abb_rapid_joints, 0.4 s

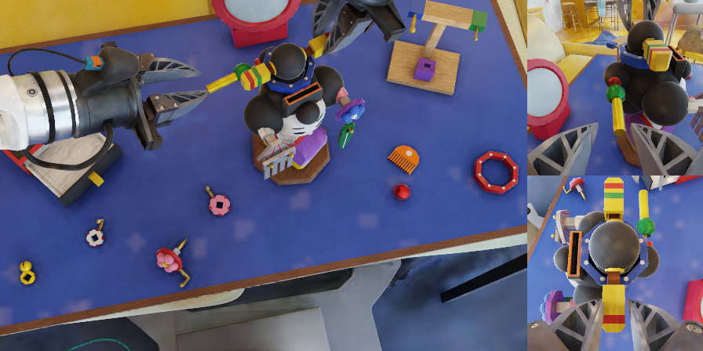R joints 30 -59 -48 -76 60 -3 68, 456 -108 440, -14 39 -91, 94 35 0, 17. L joints 16 -21 10 -100 -64 -4 -35, 440 65 401, 28 -87 -42, -95 -30 -1, 27. Camera 78 31 1036, 34 -5 -94, -15 -99 0
T_ROB_R: MoveAbsJ [29.9,-58.7,-47.5,-76.1,59.6,-2.8,68.1], vmax, fine, tool0;
T_ROB_R: g_MoveTo 16.6;
T_ROB_L: MoveAbsJ [15.6,-21.1,9.6,-100.3,-63.9,-3.6,-35.1], vmax, fine, tool0;
T_ROB_L: g_MoveTo 26.5;

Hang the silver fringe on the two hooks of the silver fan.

T_ROB_R: MoveAbsJ [30.0,-58.6,-47.6,-76.4,59.5,-2.7,68.0], vmax, fine, tool0;
T_ROB_R: g_MoveTo 33.0;
T_ROB_L: MoveAbsJ [15.8,-18.6,9.7,-103.6,-64.5,-2.4,-32.3], vmax, fine, tool0;
T_ROB_L: g_MoveTo 25.9;
